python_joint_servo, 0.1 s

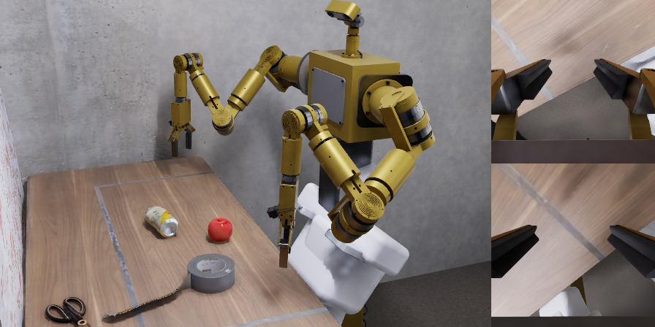R joints -45 90 138 -115 -50 134 -18, 430 -482 93, 1 -3 -100, -72 -70 1, 91. L joints 28 48 -55 -109 -77 128 -37, 382 462 104, 2 -3 -100, -50 -86 1, 60. Camera 933 1681 856, -32 -88 -34, -94 34 0
right.servo_j([-0.794, 1.563, 2.412, -2.005, -0.876, 2.338, -0.318])
right.gripper.move(0.091)
left.servo_j([0.487, 0.832, -0.960, -1.895, -1.350, 2.232, -0.640])
left.gripper.move(0.060)

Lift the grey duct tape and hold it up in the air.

right.servo_j([-0.799, 1.564, 2.413, -2.013, -0.877, 2.341, -0.323])
left.servo_j([0.424, 0.818, -0.891, -1.824, -1.360, 2.163, -0.354])
left.gripper.move(0.062)
